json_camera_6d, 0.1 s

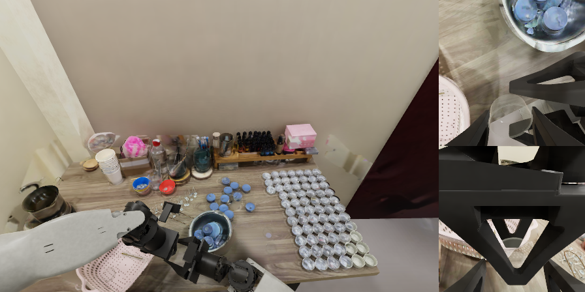R -134 303 623, -92 -14 35, 33 -75 57, 54. L -147 293 616, 17 64 75, 93 15 -34, 40. Base. Camera 748, -2 -76 -64
{"right": {"position": [-0.134, 0.303, 0.623], "rotation": [-0.187, -0.642, -0.744, 0.332, -0.754, 0.567], "gripper": 0.054}, "left": {"position": [-0.147, 0.293, 0.616], "rotation": [0.328, -0.754, 0.569, 0.928, 0.146, -0.342], "gripper": 0.040}, "base": [0.000, 0.000, 0.000]}

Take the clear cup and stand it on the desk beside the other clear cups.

{"right": {"position": [-0.141, 0.302, 0.625], "rotation": [-0.186, -0.642, -0.744, 0.331, -0.754, 0.568], "gripper": 0.055}, "left": {"position": [-0.147, 0.293, 0.616], "rotation": [0.328, -0.754, 0.569, 0.928, 0.146, -0.342], "gripper": 0.038}, "base": [0.000, 0.000, 0.000]}
